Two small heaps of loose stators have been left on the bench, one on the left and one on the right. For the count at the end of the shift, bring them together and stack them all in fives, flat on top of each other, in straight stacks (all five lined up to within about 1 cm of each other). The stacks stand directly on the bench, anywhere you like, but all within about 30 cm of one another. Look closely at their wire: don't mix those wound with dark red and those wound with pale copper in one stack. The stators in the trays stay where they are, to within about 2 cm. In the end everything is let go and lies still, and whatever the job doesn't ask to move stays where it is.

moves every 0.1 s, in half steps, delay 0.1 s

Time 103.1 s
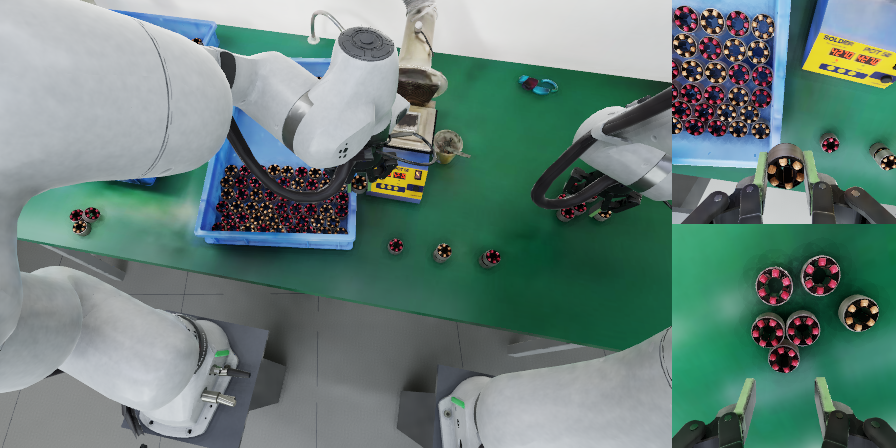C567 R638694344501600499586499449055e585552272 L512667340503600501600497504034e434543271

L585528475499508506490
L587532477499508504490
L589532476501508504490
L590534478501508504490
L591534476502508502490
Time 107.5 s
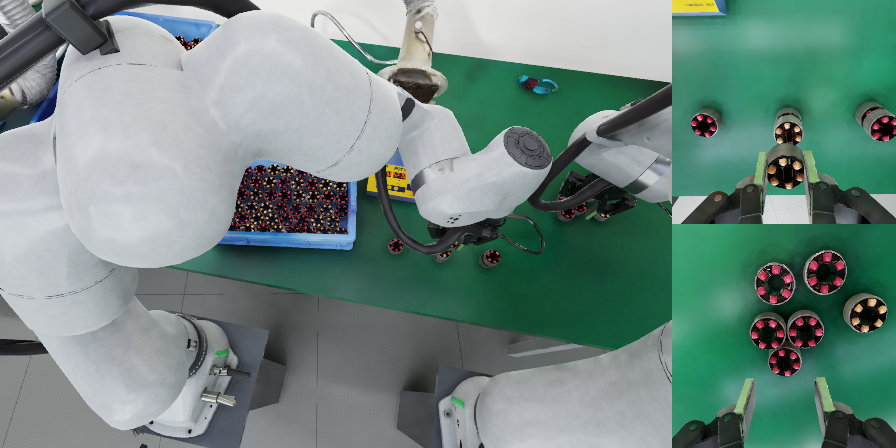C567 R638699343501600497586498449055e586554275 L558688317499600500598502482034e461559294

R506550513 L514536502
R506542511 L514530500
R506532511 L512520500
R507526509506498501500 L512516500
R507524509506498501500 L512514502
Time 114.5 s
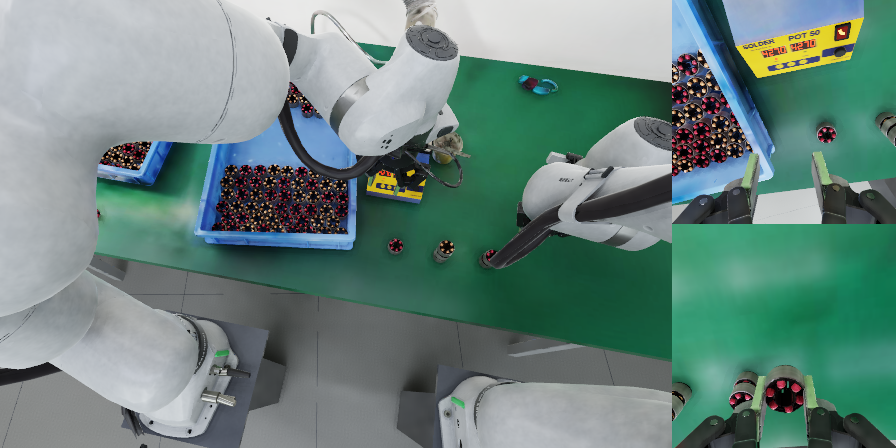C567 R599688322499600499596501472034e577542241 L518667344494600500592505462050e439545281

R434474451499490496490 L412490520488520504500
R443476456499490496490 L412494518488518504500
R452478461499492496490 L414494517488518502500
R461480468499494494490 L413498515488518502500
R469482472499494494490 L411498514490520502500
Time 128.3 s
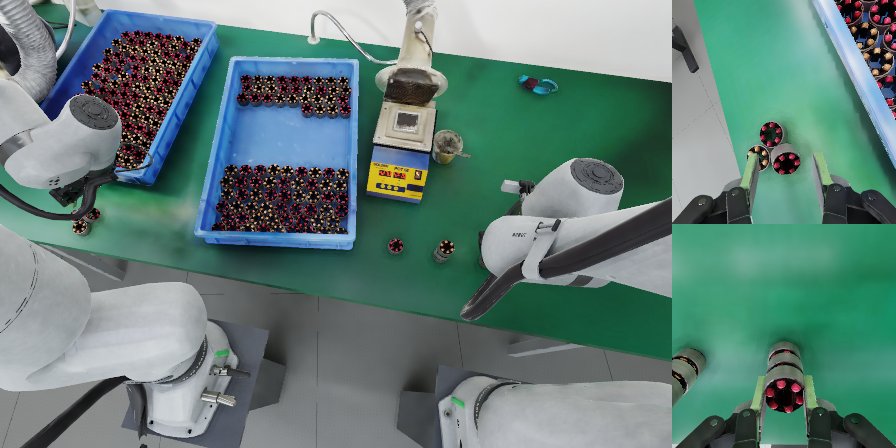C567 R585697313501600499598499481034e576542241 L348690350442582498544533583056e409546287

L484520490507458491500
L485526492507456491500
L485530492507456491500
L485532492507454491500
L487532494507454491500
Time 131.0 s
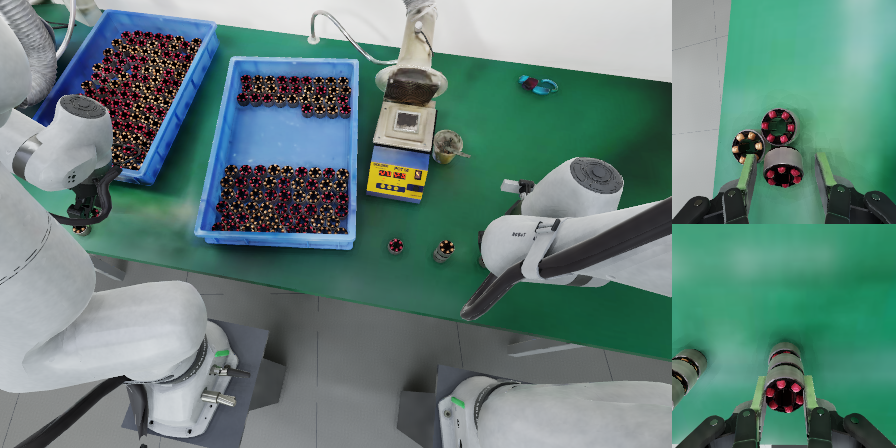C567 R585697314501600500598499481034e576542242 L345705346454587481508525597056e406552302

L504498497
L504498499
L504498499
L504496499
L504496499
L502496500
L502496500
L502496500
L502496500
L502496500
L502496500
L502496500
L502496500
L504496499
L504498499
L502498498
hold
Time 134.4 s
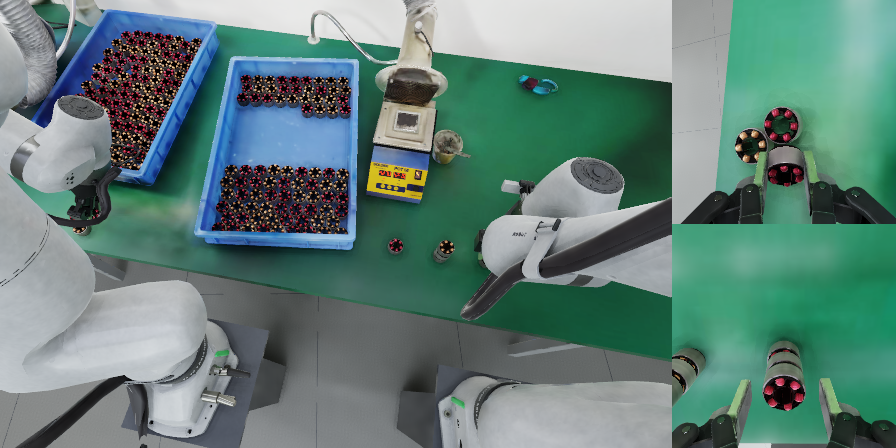C567 R585696313500600498598499481062e576542239 L345703345454587482508524597034e406551298

R533400519 L532394513498506498490
R561416529504492497493 L555394516493516497490
R580442532504482497493 L571402515489526496490
R583470530502478498495 L573422511487530494490
R592490530500474498500 L578440510485532494490
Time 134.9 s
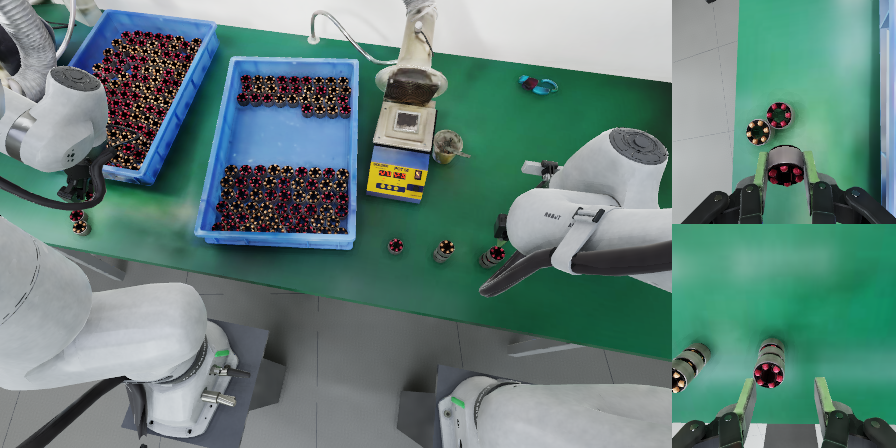C567 R593683317500600500599500484055e577542230 L352688350452586483517528594034e411546287

R597498536500472498500 L581452512485534492490
R593504536497472496500 L577460513485532494490
R597508540497472496500 L581470514485534494490
R597510542495472497500 L585478515483536495490
R591512541496474499500 L581486514485532494490
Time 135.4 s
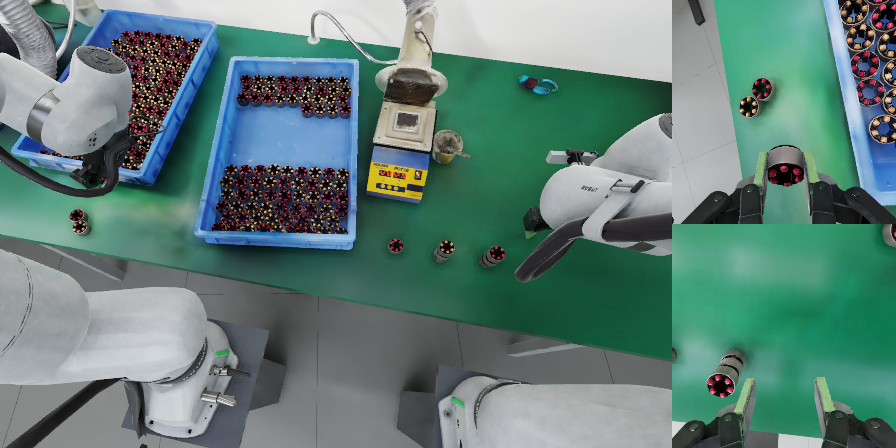C567 R608682322501600501600499499055e579542236 L366682354451586486538535586034e415543280

R592514543496474499500 L585490513483534495490
R594516546498474498500 L585492513483534495490
R588516545498474498500 L581492512483532495490
R592518547498474498500 L583492512483534495490
R594522546498472498500 L585490511483536495490
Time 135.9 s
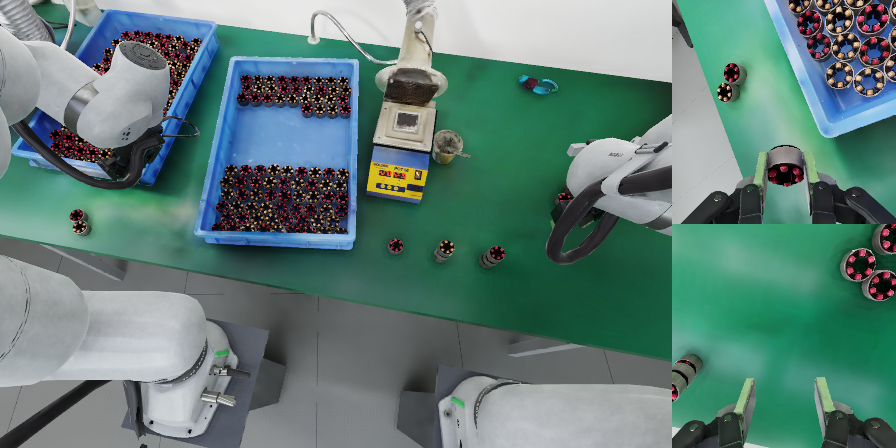C567 R623683328500600501599500513055e581543247 L381681358451586489555541572034e418543280

R592522543498474498500 L580490510483532495490
R596524544498474498500 L584490507483534495490
R600526543497474496500 L586490507483534495490
R595526542497474496500 L580490508485532494490
R598530544495474497500 L582490508483534495490
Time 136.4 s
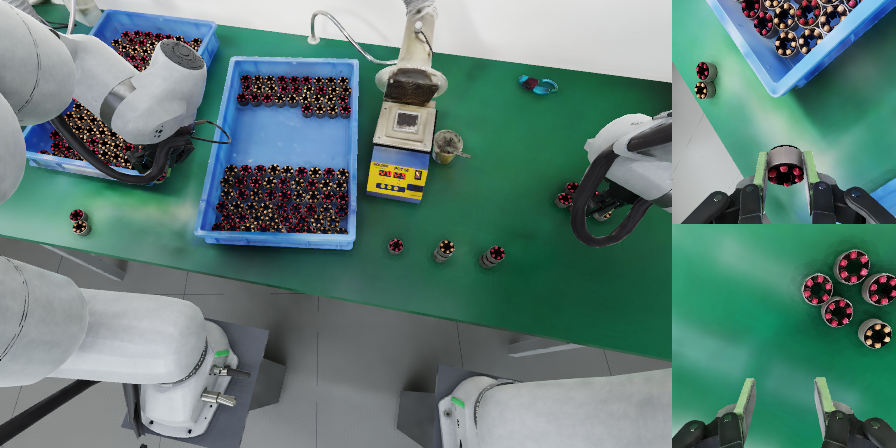C567 R638686334500600501596500528055e583547261 L397682360451587492570545555034e421543280

R598534546496472499500 L586488507483536495490
R590532545498474498500 L580488508483534496490
R584534544498476498500 L586488509483534496490
R577534541498478498500 L590488508483536496490
R564530537500480498500 L582490508483532496490
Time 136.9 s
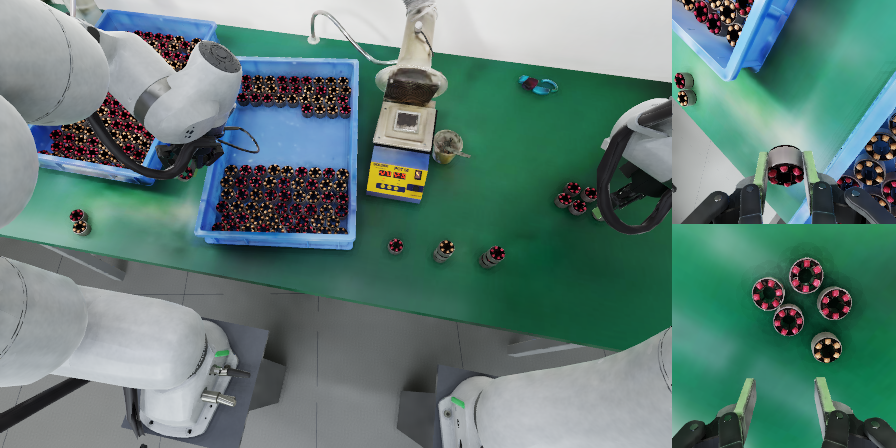C567 R653690339501600500592500540055e587553272 L413681361451587495581547534034e424543280

R556526534500484498500 L584492505483534496490
R547522529500486500500 L588494505481536495490
R538518526500488500500 L580496504481532497490
R528514522500490500500 L585496501481534497490
R519510517500492500500 L591498500479534497490
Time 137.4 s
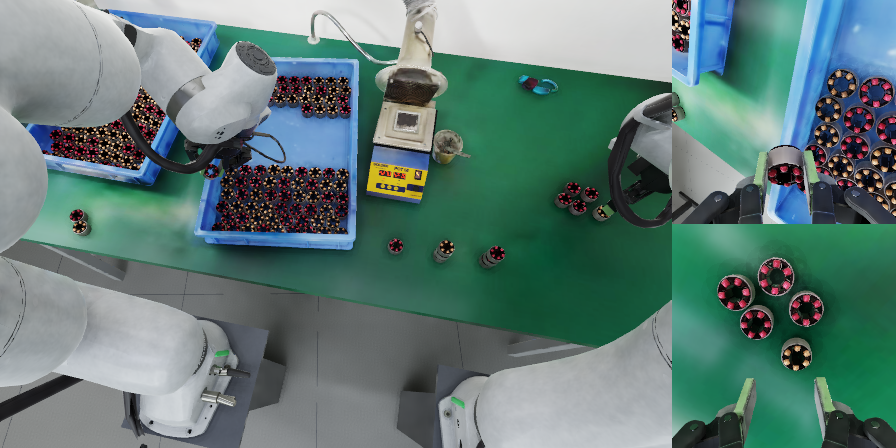C567 R660693343501600500589500546055e590557278 L427680360452588498587548512034e426543279

R512508514 L585500501481532497490
R510506513 L589502499481534497490
R510506511 L593504498479536495490
R510506511 L585504497479532497490
R507508509 L588502495479532497490
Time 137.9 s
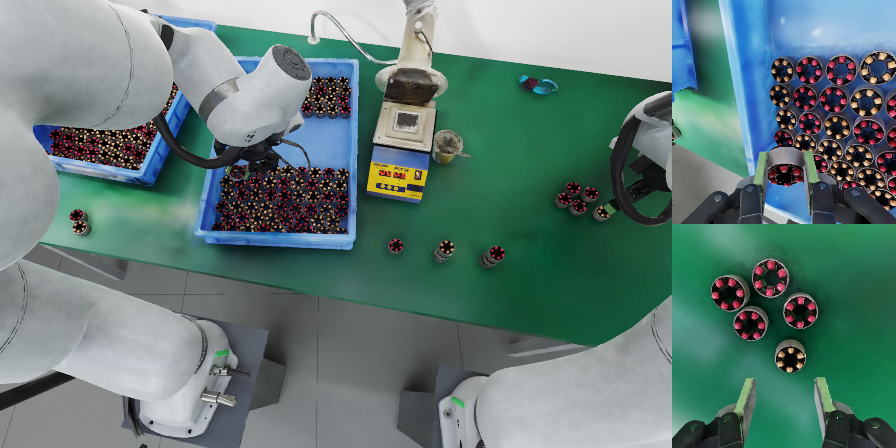C567 R661693344500600500588500548055e591558279 L443680359454589501588546488034e429543280

R505506505 L592504492479534497490
R503504504 L586504491481532497490
R503502504 L589504488479534497490
R503502504 L593502486479536497490
R503502504 L585502487479532497490
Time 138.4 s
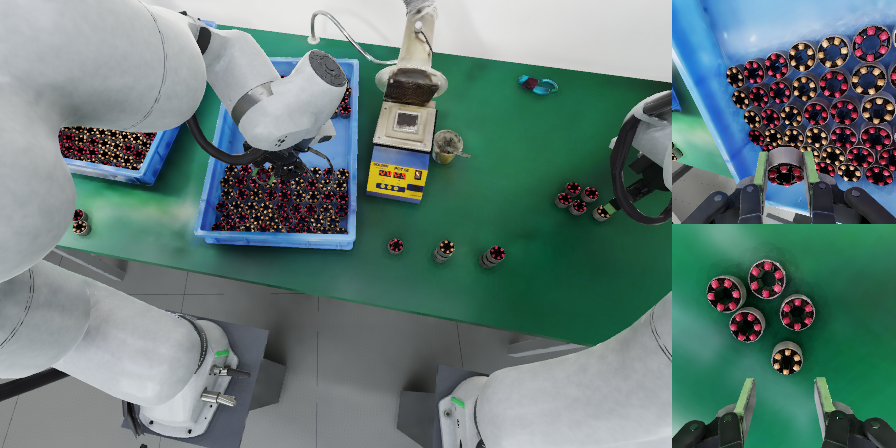C567 R661694344501600499588500548055e591559280 L458680356456590503584542466034e433544281

L588502482479534497490
L592504480479536497490
L584504481479532497490
L588504478479534497490
L591504476479536497490
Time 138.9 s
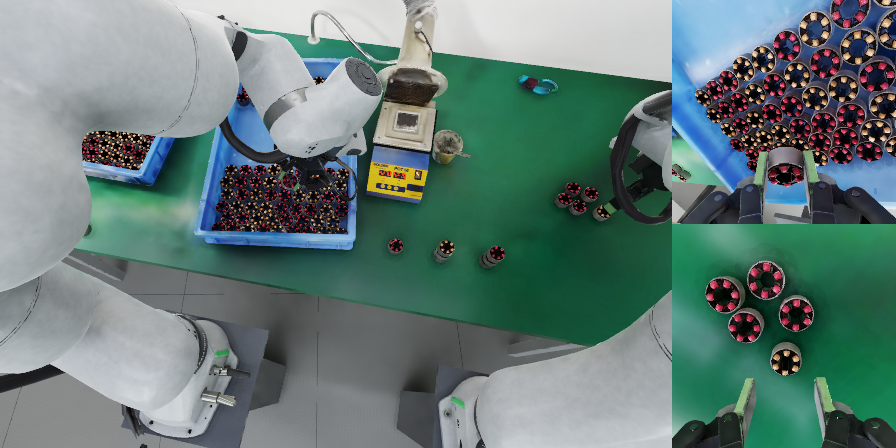C567 R661694344501600500587500549055e591559280 L473680352459591504575537445034e436545283

L583504477479532497490
L587504473479534497490
L590504470477534497490
L583504471480532499490
L588504468480534499490
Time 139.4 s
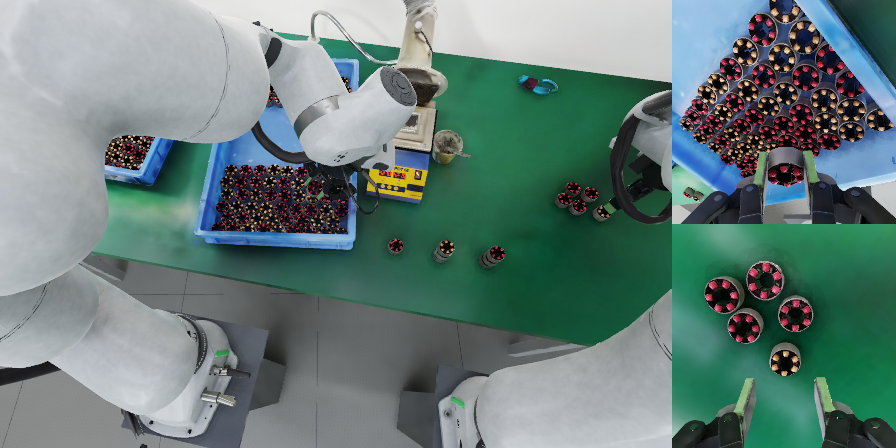C567 R661694344501600500587500549055e591559280 L487679347461592505562530427034e440546284

L592504466479536497490
L584504467479532497490
L585504463479534497490
L587504460477536497490
L579506464480532499490
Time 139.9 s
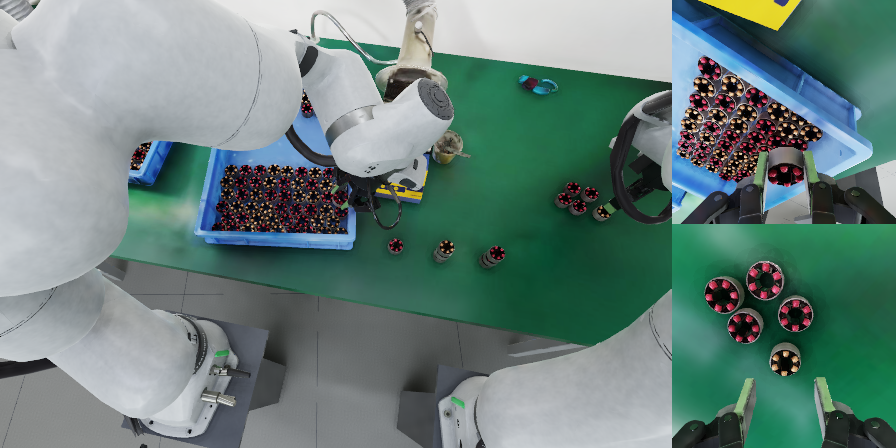C567 R661694344501600500587500549055e591559280 L501679341464593505545522413034e444548286

L583506459478534499490
L586506456477536497490
L581506459479532497490
L582512457477534497490
L578518458478532499490
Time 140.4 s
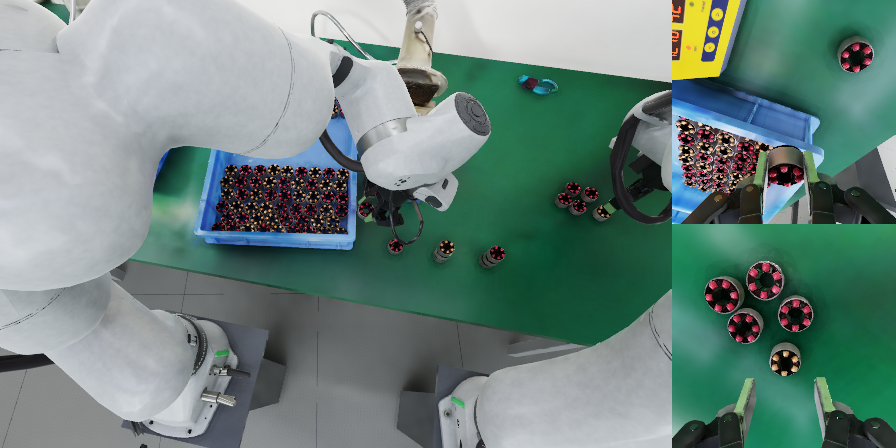C567 R661694344501600500587500549055e591559280 L515680333467594505526514404034e448550288

L575522458480532499490
L556520471484522500490
L545524477484518500490
L536526484486518500490
L534528487486516500490
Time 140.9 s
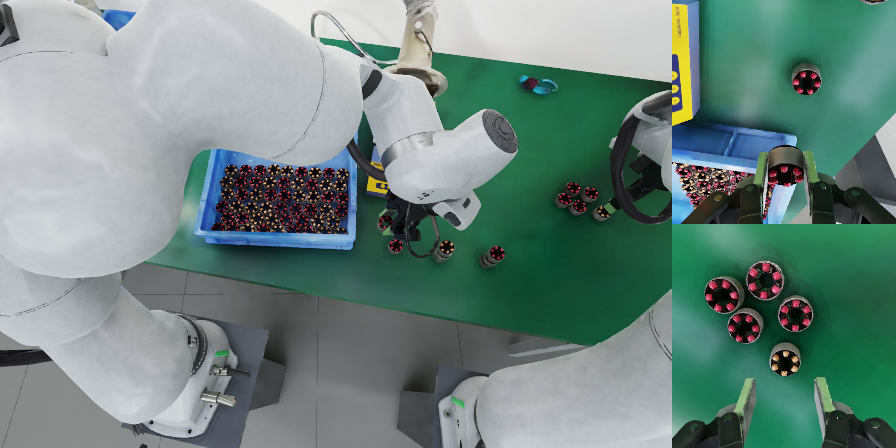C567 R661694344501600500587500549055e591559280 L524683327468595503511506401034e453553290

L532526487488516500490
L533524489490514500490
L531522491492512499490
L529520493492512499490
L527520494494512499490
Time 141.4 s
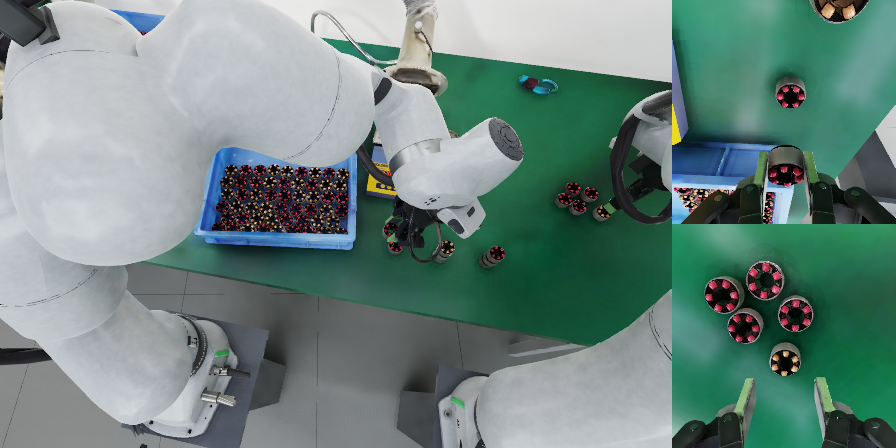C567 R661694344501600500587500549055e591559280 L527686325468595500504502400034e455555293

L528520496493512497490
L524518498496510499490
L523514503496508499490
L521512505498506498490
L519510507498506498490
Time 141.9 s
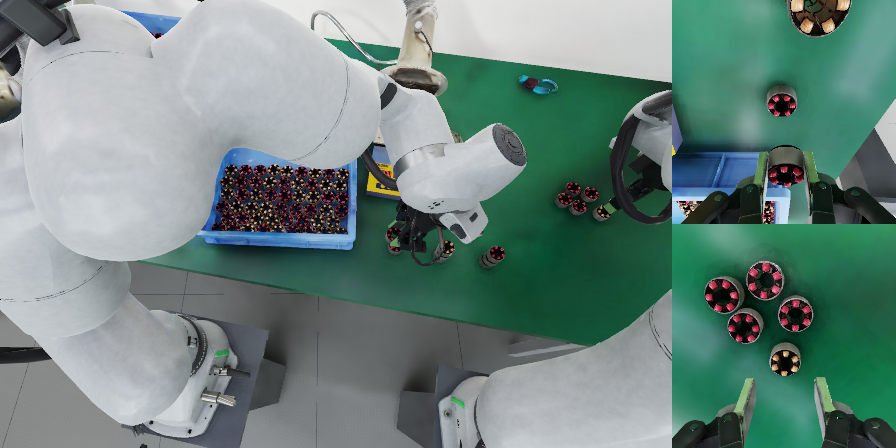C567 R661694344501600500587500549055e591559280 L528688323468595499501500400034e457556294

L517508507
L515508506
L515508506
L515508506
L515508506
L515508506
L515508506
L513508506
L509506505
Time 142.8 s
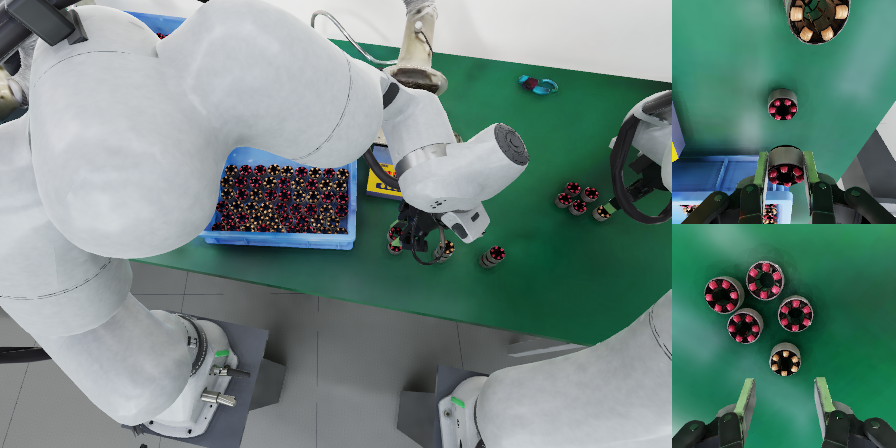C567 R661694344501600500587500549055e591559280 L529688324468595499499499400034e457556295

L507504503
hold
hold
hold
hold
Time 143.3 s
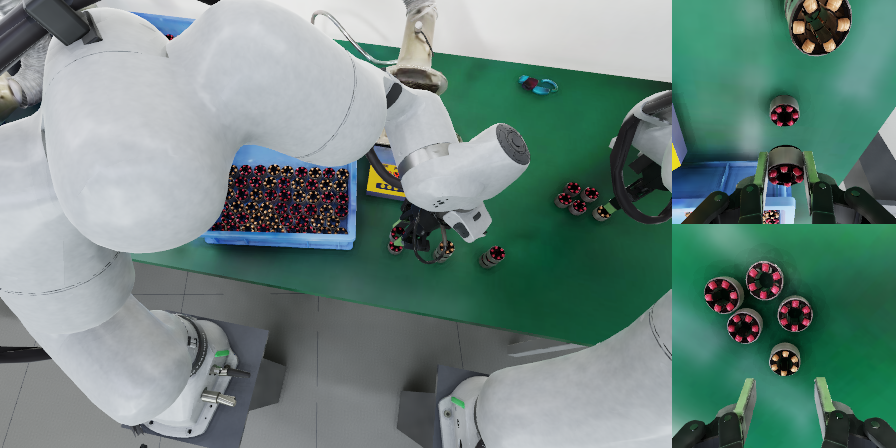C567 R661694345501600500587500549055e592560281 L530689324469595499499499400034e459558296

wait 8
R502524502 L506516501
R505546503 L514530502
R507556503 L518538501
R508564501 L518548501
R508560501 L515548504
R509552503 L511546504502494500490
R509544505 L507540505502494500490
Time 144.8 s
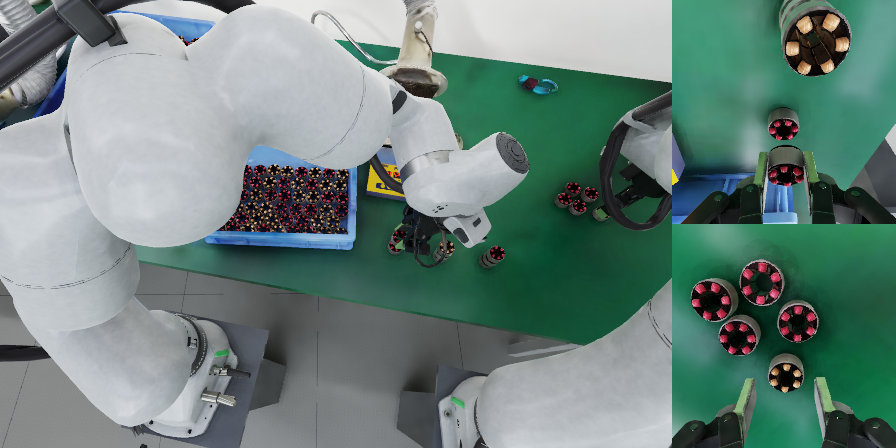C567 R661703344500600500588500548055e593562283 L532695324469595500496498400034e461560298

R509532507 L507530505502494500490
R509528507 L507526505502494500490
R509526509 L507524505502494500490
R509528509 L507526505502494500490
R509524507 L505522503502494500490
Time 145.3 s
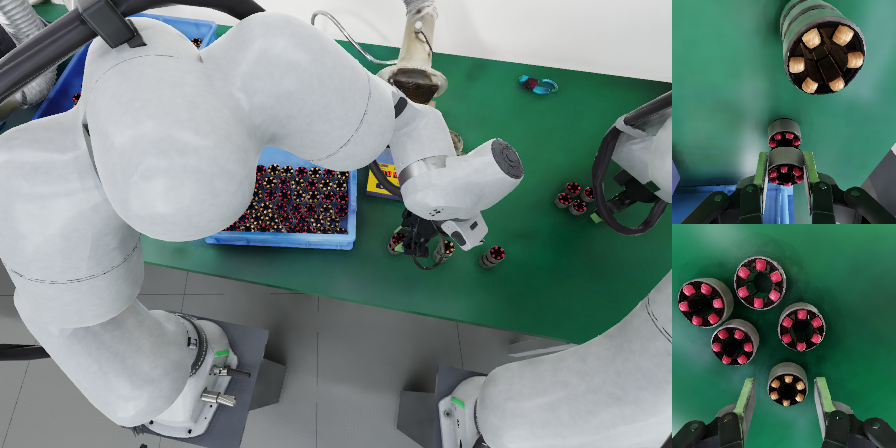C567 R661706344500600500588500548055e594564285 L532698324469595499496498400034e462562299

R509520505 L502518502502494500490
R509514505 L500514502502494500490
R507510503 L498514502502494500490
R507510505 L498512502502494500490
R507510505 L498512500502494500490
R507510505 L500512500502494500490
R507510505 L500512500502494500490
R507510505 L500512500502494500490
R507510505 L500512500502494500490
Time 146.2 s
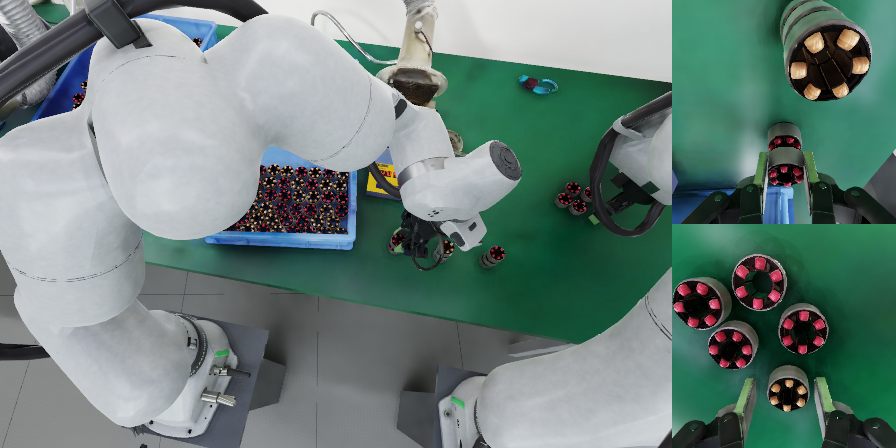C567 R661708344500600500587500548055e595565286 L532699324469595499496498400034e463562300

R507508505 L500512500502494500490
R505506503 L498512500
R502502502 L498508500
L498504500
hold
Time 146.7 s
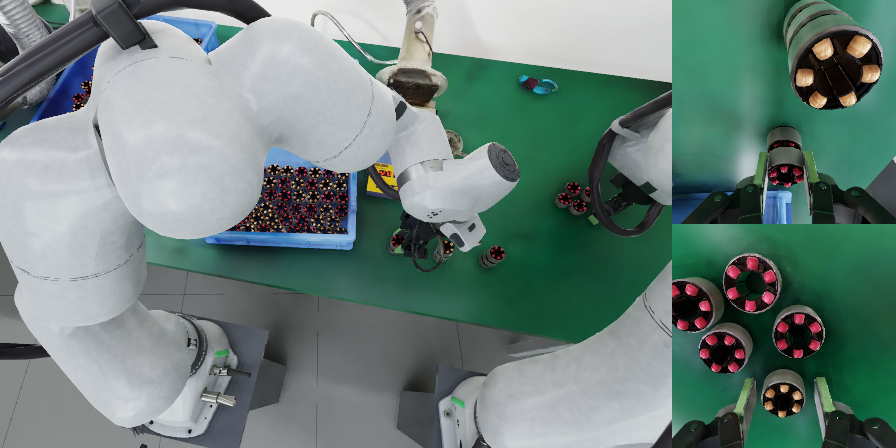C567 R662709344501600499587500549055e595566287 L532701324469595499499498400034e463563300

hold
hold
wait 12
R498498500500502500460 L500498500500500500528
R498498500500502500460 L500498500500500500528
R498498498500502500460 L500498500500500500528
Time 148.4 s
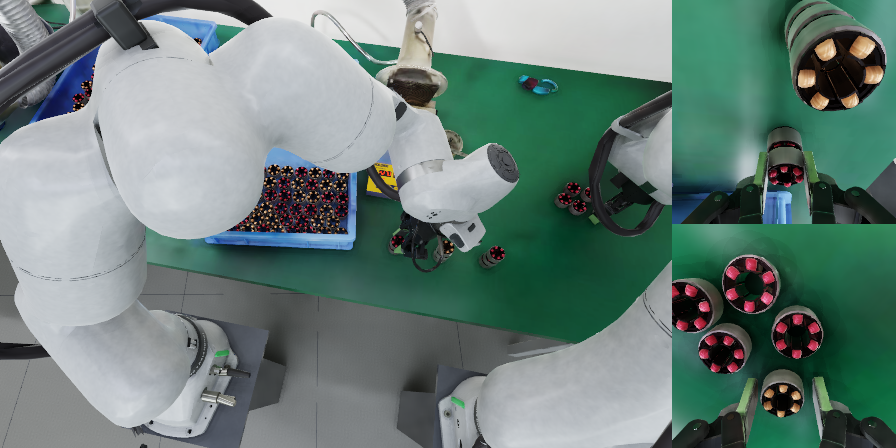C567 R662709344501600500587499549042e595566287 L532701324469595499499499400042e463563300

R498500498500500500460 L500498500500500500521
R498500498500500500466 L500498500500500500512
R498500498500500500466
R498500498500500500466
hold
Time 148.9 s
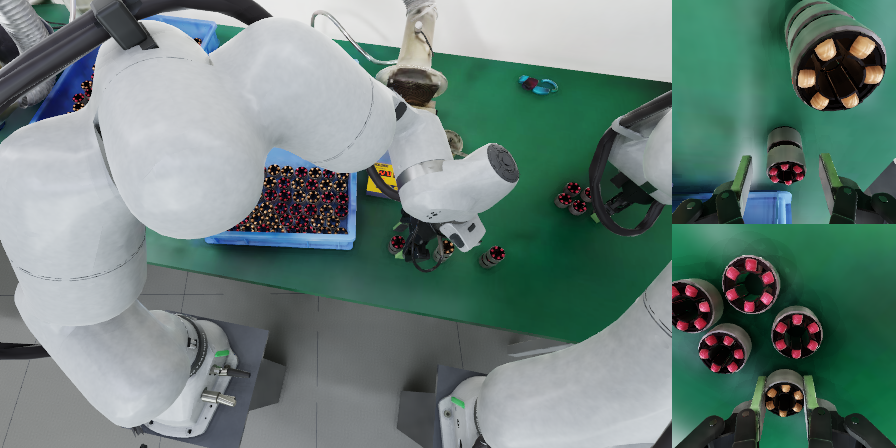C567 R662709344501600500587499549034e595565286 L532700324469595499499499400063e463562299

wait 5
R498474498 L498476500
R498450498 L498450500
R485418494500502500490 L485418506
R470398486 L469396511
R443408472496508499490 L446400518498492502493
R422428465494514499490 L427416525498484500493
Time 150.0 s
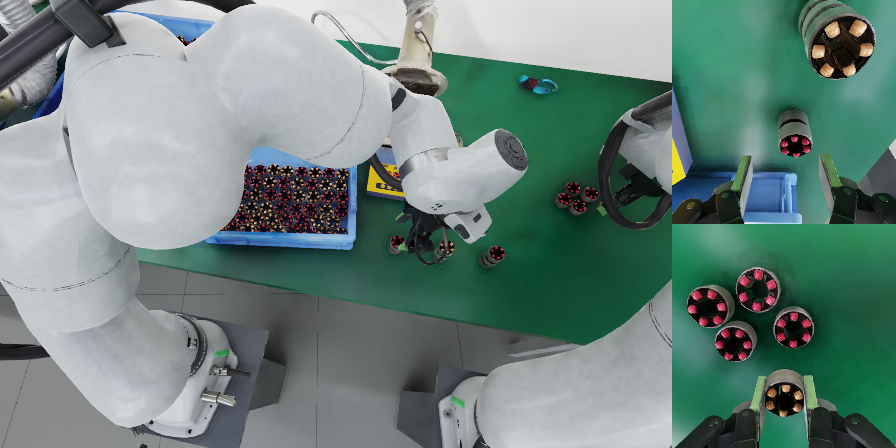C567 R660697346501600503588498548034e592560281 L531689327470595502501502400063e458558296

R407450460494518499490 L415436527496478501493
R402464456492518501490 L406460531496476499500
R406470456494520499490 L402476531496476499500
R413470459494520499490 L404488533496476499500
R415468460495520497490 L408494532497476496500
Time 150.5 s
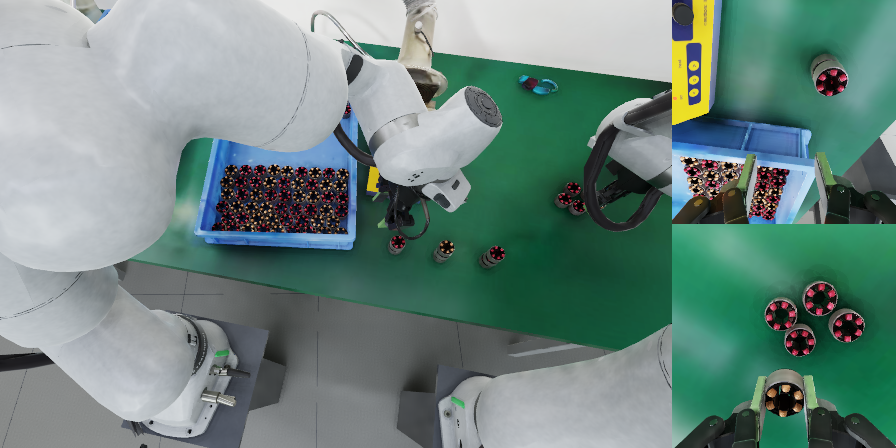C567 R642691341499600501592500539034e585551270 L516680336470595500517505402055e449551290

R415466462497520496490 L410498532497476494500
R418466464499520494490 L412500532499476492500
R418466466499520496490 L411500530499474492500
R418468466499522496490 L411500528499474492500
R418468468499522496490 L413498527499476494500
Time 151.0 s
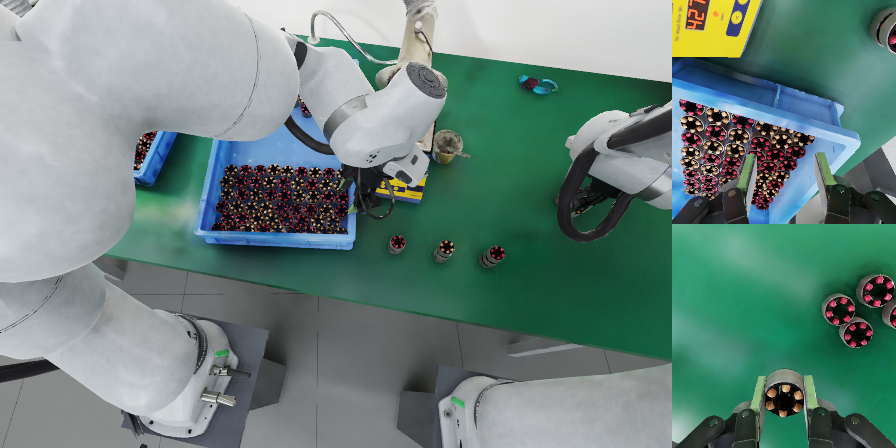C567 R625686336499600499596501529034e581546258 L499680344472596496533506406055e442547286

R418470468499522496490 L413498525501476494500
R414472469501520496490 L413498525501474492500
R415472471501520496490 L413500523501474492500
R415474471501520496490 L411500524501474492500
R415476473499522496490 L410500522501474494500
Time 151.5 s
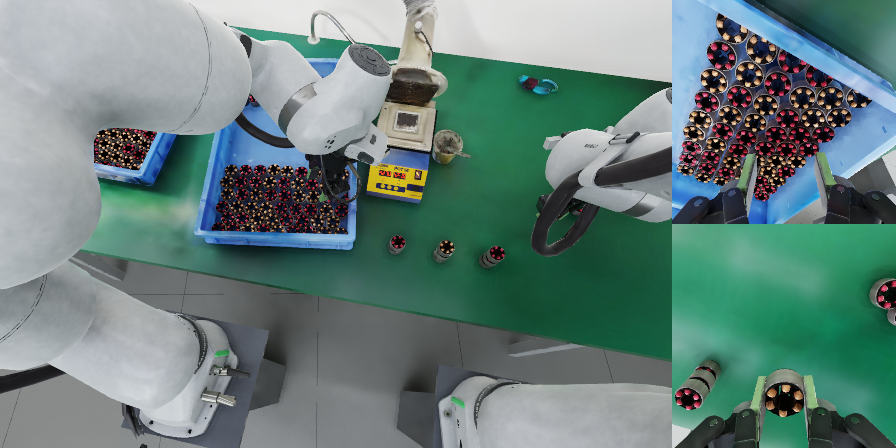C567 R609683331500600499598500517034e579543246 L482680350475597494549508413055e436545283

R415476473499522496490 L412500522501474494500
R415480473499522496490 L414500519501474494500
R415480471499522496490 L414500517501474492500
R416482468497520496490 L413500515503474491500
R416482468497520496490 L411500516503474491500
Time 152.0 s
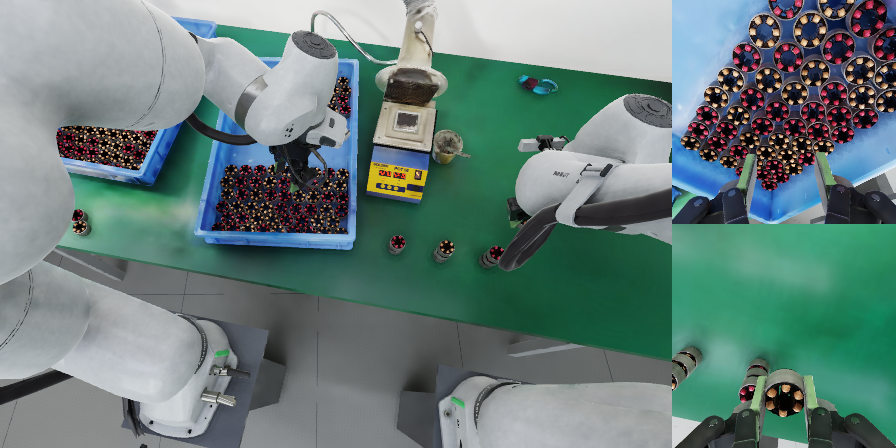C567 R592681327500600500600500506034e577542235 L465680355478597493563509423055e431544280

R416484468497520496490 L409498514503474493500
R417484470497522496490 L411498512503474493500
R417488470497522496490 L411498512503474493500
R415490471498522498490 L410500510503474493500
R413490471498522498490 L410500510503474493500
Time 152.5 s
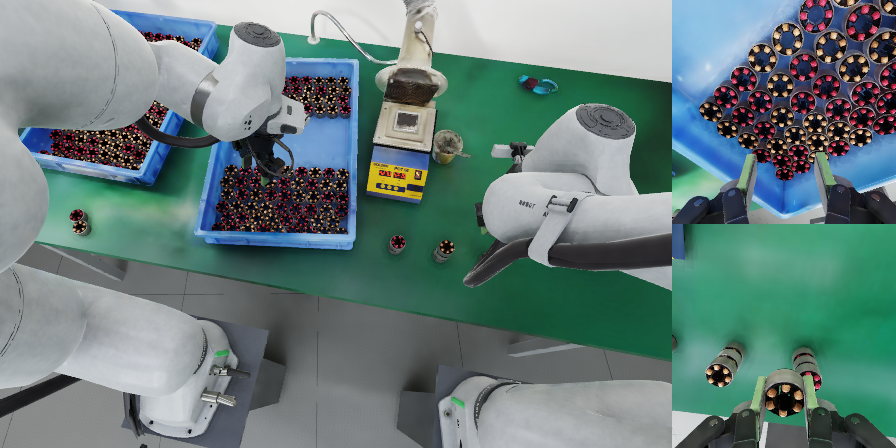C567 R576680322501600500600499495034e575542228 L447680359481598492576510435055e427543277

R419492474498520500490 L408500508503474493500
R426492477498520500490 L408500506503474493500
R434494480498518500490 L408500506503476493500
R445494484496516501490 L408500504503476493500
R452494487496514501490 L405500502503476493500
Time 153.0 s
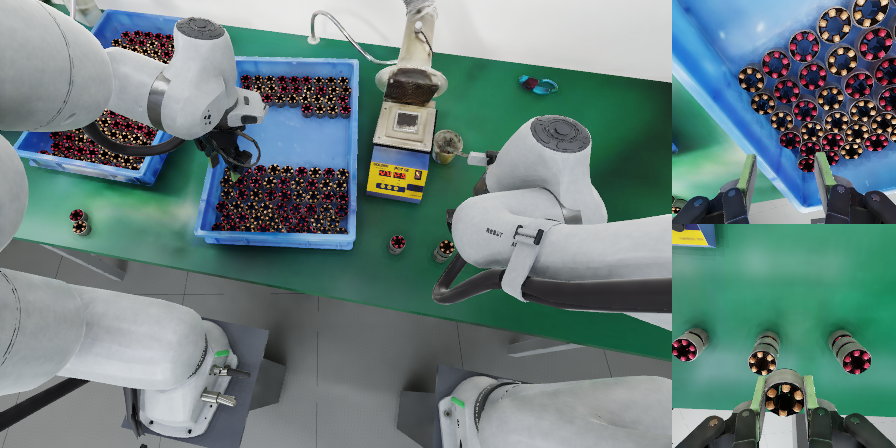C567 R563680318502600501599498486034e574542225 L430680361485598491586509451055e423542275

R458494488496514503490 L405500502503476493500
R471492492498510500490 L405500500503476495500
R481492495498508500490 L405500498505478495500
R487492496498506500490 L407500498505478495500
R490492498498506500490 L404500494503478495500
